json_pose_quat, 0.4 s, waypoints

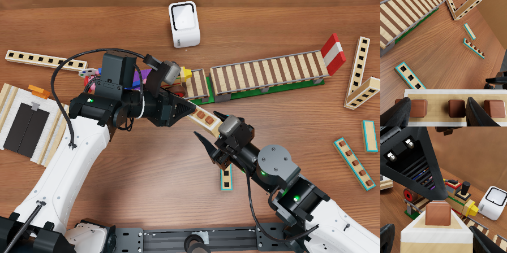R 241 -18 251, 71 69 -17, 71 -70 11, 57. L 292 31 242, 16 -84 -52, -61 -50 61, 45. Camera 22 33 910, 31 -2 -95, -3 -100 1
{"right": {"position": [0.241, -0.018, 0.251], "rotation": [0.209, -0.690, -0.326, -0.611], "gripper": 0.057}, "left": {"position": [0.292, 0.031, 0.242], "rotation": [0.433, 0.837, -0.248, 0.224], "gripper": 0.045}}

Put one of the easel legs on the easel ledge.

{"right": {"position": [0.244, -0.018, 0.262], "rotation": [0.207, -0.684, -0.322, -0.621], "gripper": 0.058}, "left": {"rotation": [0.433, 0.838, -0.247, 0.224], "gripper": 0.000}}
